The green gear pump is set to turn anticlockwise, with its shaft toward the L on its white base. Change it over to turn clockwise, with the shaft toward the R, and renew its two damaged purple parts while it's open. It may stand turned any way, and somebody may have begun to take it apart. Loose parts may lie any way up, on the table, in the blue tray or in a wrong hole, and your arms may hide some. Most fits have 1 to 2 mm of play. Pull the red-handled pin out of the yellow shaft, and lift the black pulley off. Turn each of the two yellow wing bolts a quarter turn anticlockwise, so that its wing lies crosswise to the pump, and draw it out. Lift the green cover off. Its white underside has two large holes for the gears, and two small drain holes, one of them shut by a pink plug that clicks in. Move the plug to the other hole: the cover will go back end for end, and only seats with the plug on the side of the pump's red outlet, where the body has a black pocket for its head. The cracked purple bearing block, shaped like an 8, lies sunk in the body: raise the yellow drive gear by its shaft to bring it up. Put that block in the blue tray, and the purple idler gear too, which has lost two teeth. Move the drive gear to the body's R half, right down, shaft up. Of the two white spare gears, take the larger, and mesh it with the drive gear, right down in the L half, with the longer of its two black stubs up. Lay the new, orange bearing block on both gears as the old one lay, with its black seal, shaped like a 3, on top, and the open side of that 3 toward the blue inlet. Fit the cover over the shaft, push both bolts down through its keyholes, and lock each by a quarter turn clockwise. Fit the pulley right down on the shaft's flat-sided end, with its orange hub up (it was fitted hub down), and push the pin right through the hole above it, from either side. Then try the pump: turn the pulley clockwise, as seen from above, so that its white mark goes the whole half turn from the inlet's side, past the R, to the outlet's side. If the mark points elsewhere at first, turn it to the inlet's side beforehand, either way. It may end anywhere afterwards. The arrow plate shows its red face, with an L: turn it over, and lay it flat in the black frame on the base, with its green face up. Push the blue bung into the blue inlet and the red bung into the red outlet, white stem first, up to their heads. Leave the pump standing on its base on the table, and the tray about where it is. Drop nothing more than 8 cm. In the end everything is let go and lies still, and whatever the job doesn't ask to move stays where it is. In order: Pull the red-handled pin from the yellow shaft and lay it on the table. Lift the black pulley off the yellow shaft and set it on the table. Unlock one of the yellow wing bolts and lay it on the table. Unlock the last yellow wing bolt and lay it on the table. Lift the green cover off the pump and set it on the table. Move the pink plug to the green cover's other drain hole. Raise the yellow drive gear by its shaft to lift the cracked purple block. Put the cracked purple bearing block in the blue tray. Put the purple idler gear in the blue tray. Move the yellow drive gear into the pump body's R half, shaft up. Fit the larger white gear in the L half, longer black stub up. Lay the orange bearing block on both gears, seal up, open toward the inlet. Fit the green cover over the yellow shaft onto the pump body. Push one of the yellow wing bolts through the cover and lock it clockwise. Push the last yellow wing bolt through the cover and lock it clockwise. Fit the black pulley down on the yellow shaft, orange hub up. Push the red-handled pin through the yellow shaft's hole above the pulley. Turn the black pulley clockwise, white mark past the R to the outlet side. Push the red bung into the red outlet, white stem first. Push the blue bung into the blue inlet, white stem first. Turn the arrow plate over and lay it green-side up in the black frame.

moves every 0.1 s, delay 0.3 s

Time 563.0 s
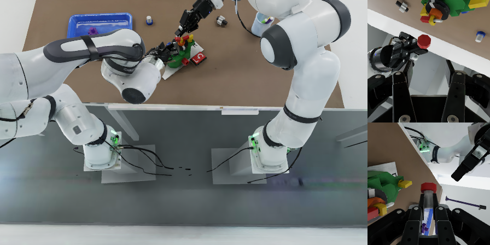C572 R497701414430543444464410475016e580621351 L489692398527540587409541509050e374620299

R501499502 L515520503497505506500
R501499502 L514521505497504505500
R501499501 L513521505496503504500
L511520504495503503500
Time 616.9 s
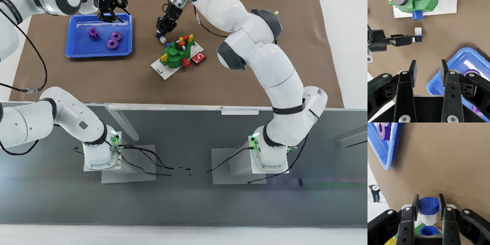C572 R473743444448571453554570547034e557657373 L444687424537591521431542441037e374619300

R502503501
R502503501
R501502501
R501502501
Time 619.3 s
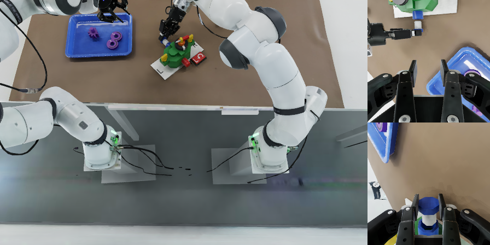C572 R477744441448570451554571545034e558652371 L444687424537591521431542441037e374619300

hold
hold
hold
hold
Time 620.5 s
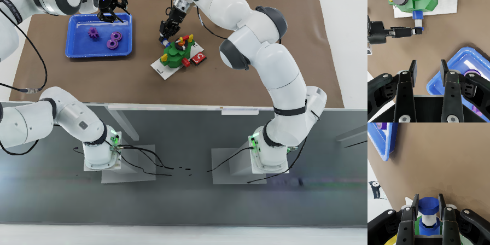C572 R478744439448570452554571545034e558651370 L444687424537591521431542441037e374619300

R502500498
hold
hold
hold
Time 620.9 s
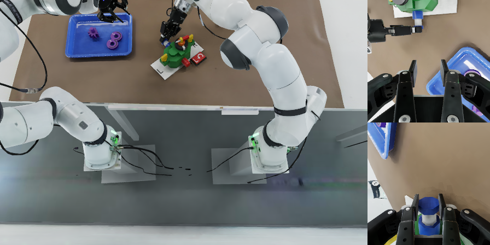C572 R479744438448570452554571545034e558650369 L444687424537591521431542441037e374619300

hold
R501500500
R502500498
R504500496
R506500494
R507499492
R507499491
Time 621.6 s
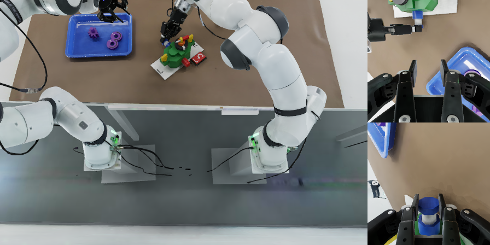C572 R479744438448571452554571545034e559649368 L444687424537591521431542441037e374619300

R506499493
R505499494
R505499495
R505499495
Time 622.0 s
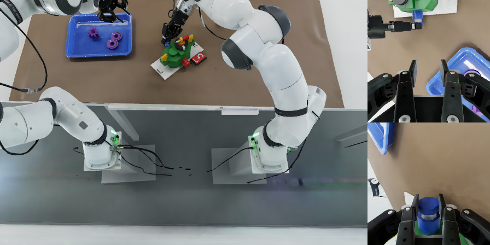C572 R481744436448571452554571545034e559647367 L444687424537591521431542441037e374619300

R504499496
R503499497
R502499498
R501499498
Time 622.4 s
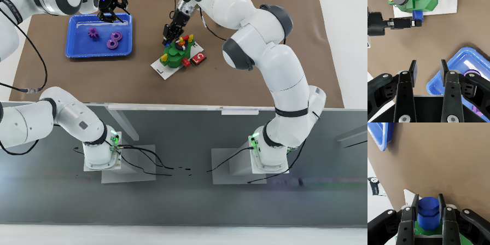C572 R482744434448571452554571545034e559645366 L444687424537591521431542441037e374619300

R502499498
R501499498
R502499498
R502499498
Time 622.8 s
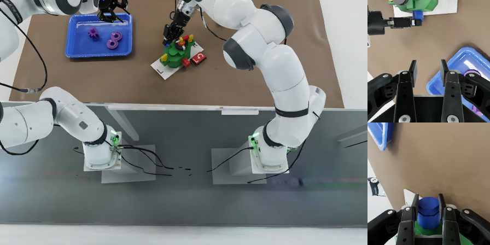C572 R482744434448571452555571545034e560645365 L444687424537591521431542441037e374619300

R501499498
R501499498
R502499498
R501499498
R502499498
R501499498
R502499498499500500514
R501499498499500500513
R501499498499500500513
R501499498499500500510
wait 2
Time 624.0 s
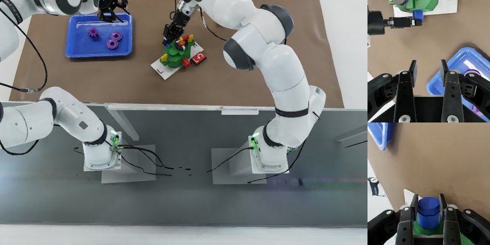C572 R482744434448571452555571545048e560645365 L444687424537591521431542441037e374619300

hold
hold
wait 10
R503497503 L501495499500500500539
R505494505 L502489499499500500539
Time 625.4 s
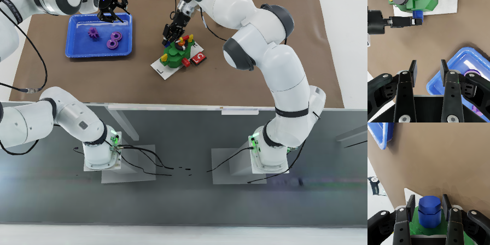C572 R482744434448570452554571545048e560644365 L444687424537591521431542441037e374619300

R510486511 L516485498497500501538
R515479515 L529482496495500502524
R518472517 L542491496493501503511
R518467517501500499500 L548501497491501504500
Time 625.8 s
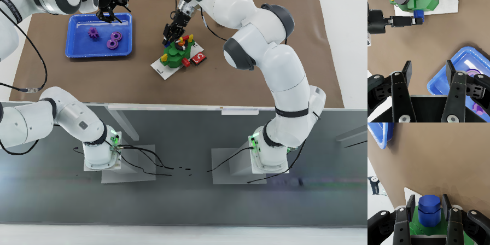C572 R484743434448571452554571545048e561644365 L445685424537591521431542441066e375619301

R518465515 L550510498490501504500
R511473511 L539511500492500502500
R516475507501501498500 L538514500492500502500
R522477503502501497500 L538515498491500501500
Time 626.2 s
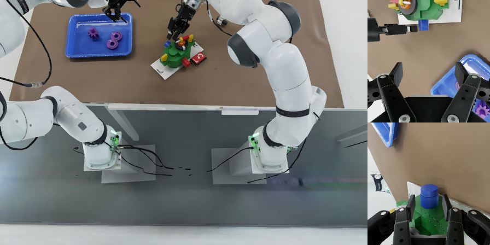C572 R489736437448571452554571545048e563641366 L455682423533593517429537440077e378617305

R530476500502501496500 L542516496491500501500
R525479498502502497500 L535513496492500500500
R528479495502502497500 L536515496492500501500
R531479493502502496500 L537517496492500501500
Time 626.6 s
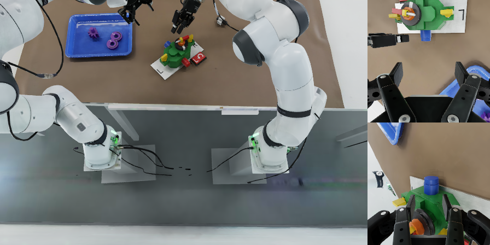C572 R497727440450573453555568548048e567636364 L468688423529595511427529438077e386613314

R535479492503502496500 L540519496491500501500
R527483493503502497500 L533516497492500500500
R529482493503502497500 L534518498492500500500
R531483494504502496500 L535520498491499501500
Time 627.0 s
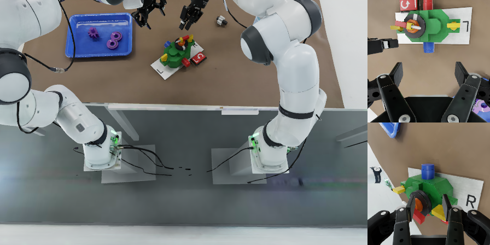C572 R507721439453576455558565550048e572631361 L479693421526596505426524437077e393612321

R535483495505502496500 L539523496491499501500
R527486496504502497500 L533519497492499501500
R528485497505502498500 L534521498492500501500
R531486498505502497500 L534522498492500500500
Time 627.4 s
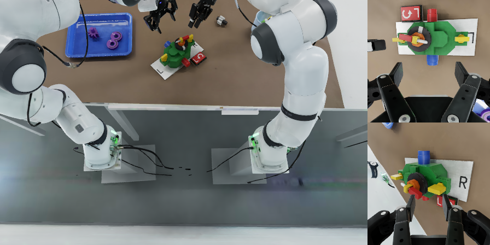C572 R518715437457579457560561551048e578625356 L489699421524597500426518435077e402611328

R535485498506502496500 L537524498491499500500
R527487499505502497500 L530520498492499500500
R528486499506503498500 L530523499492499501500
R530486499506503497500 L531525499492499501500
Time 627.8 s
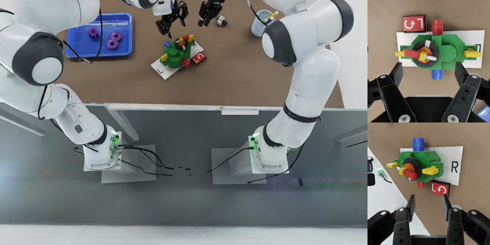C572 R529711436460582459562557553048e584620352 L499706420521598495425513435077e410613334

R535486498506503497500 L534528498492499501500
R527488499505503498500 L528523499493499500500
R528488499506503498500 L527526499493499500500
R531489499506503497500 L526529500493499500500
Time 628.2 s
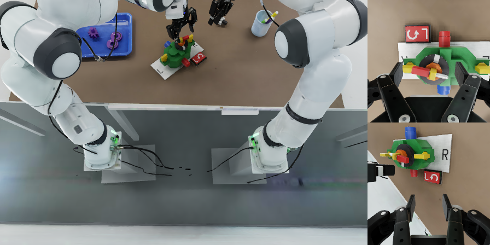C572 R540707435464585461564553556048e591617348 L509714419518598490425507435077e419615340

R532489499506504497500 L526530500493499500500
R526490500505504498500 L522526500493499499500
R522493501505504499500 L517525501495499499500
R518496502505503499500 L511522501496498498500
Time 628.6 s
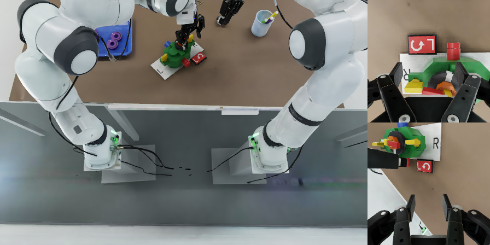C572 R551704433467587464566548558048e598614344 L516723418516598485424503435077e427619345

R515499503505503499500 L507519501497498498500
R513499504504504499500 L506515501497498497500
R511499504504504499500 L505512501498498497500
R509498505504504499500 L505510502498499497500
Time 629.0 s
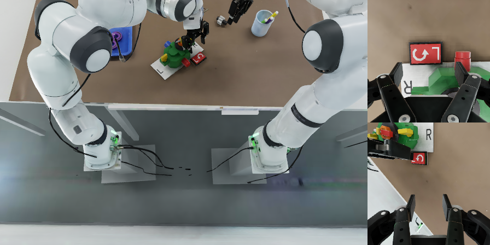C572 R558703432469589467567546559048e604612340 L520731417514597482424499435077e433622349

R506498506504504500500 L504507502498499497500
R503500506503504500500 L504506502498499497500
R503502507503504500500 L504507502499499496500
R503504507503504500500 L504508501499499496500
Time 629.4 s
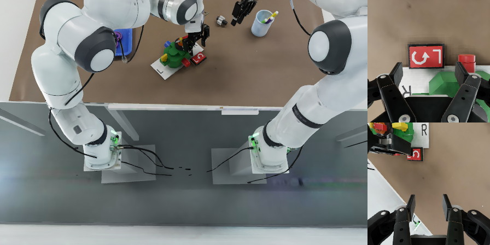C572 R561703431470590468567544560048e606612339 L521734417514597482424498435077e435623350

R503504508503504500500 L503508500499499496500
R502502508503503500500 L502507500499499496500
R502500508503503501500 L501504500498499497500
R501498508503503501500 L499502500498499497500
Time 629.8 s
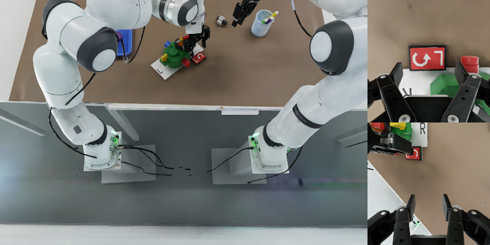C572 R562704431470590468568544559048e607611338 L522736417514597482424498435077e436624351

R501498509503503501500 L499501501498499497500
R501498509503503501500 L499500501499499496500
R500498509503503501500 L499500501499499496500
R500498509503503501500 L499500501498499496500
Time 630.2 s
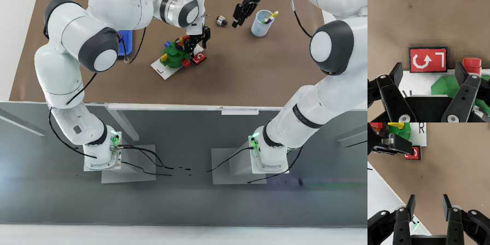C572 R563705430470590468568544559048e607611338 L522737417514597482424499434077e436624351

R500498508503503501500 L499501500498499497500
R500498507503502501500 L499501500498499497500
R499498504 L498501500498499497500
R499498502 L498501500498499497500
R499498501 L498501500498499497500
R499498501 L499501500498499497500
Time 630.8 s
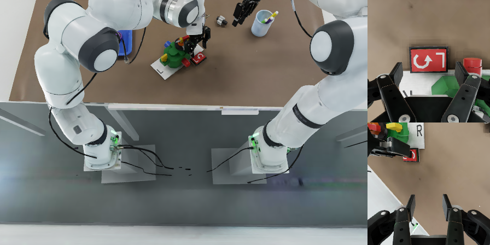C572 R563705432470591470569542559047e607611338 L523737417514597482425499434077e436624351

R499498501 L498501500498499497500
R499498501 L497501501
L497501501
L497501502
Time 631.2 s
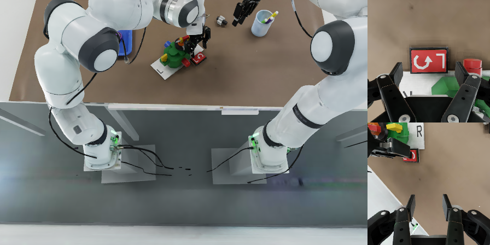C572 R563705432470591471569542559047e607611338 L523737416515597481425499434077e436624351

L497501502
L496501502
L496501502
L496501503
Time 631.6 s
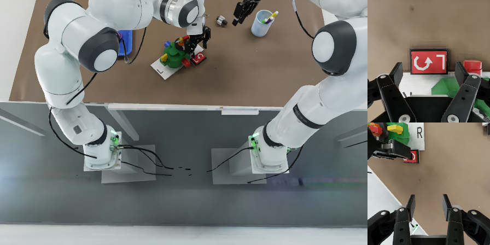C572 R563705433469591471568542559047e608611338 L523737416515597481425499433077e436624351

L496501503
L496501503
L496501503
L496501503
L496501502
L497500502
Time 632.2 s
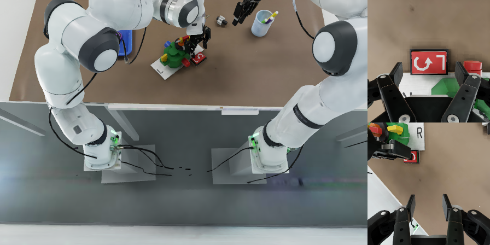C572 R563704432469591471569542559047e608611338 L523737416515597481426499433077e436624351

hold
hold
hold
hold
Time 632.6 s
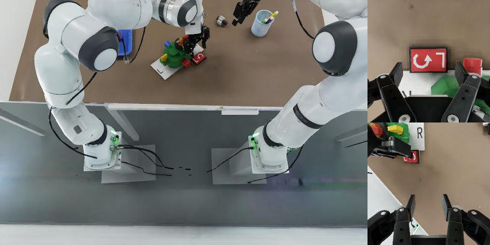C572 R563704432469591471569542559047e608611338 L522737417516597480425499433077e436624351

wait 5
L500504498
L501510497
L503516496
L504519495
L506520495
L507517496
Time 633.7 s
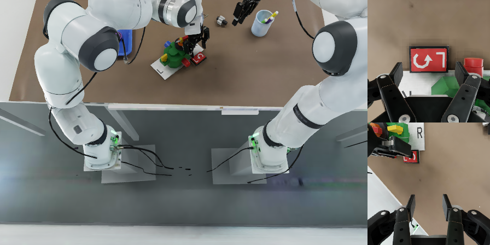C572 R563705432469591471569542559047e608611338 L522739417517597480425500434077e436625352

L507515497
L507513497
L506512497
L506510497
